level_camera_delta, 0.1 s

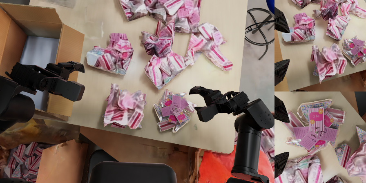R 251 1145 219, -44 88 19, -39 -38 83, 67. L -204 883 242, 32 92 21, -36 33 -87, 60. Camera 1273, 0 98 22, 100 0 0

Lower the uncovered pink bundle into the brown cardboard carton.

R514507483481535510494 L500500500500500500499
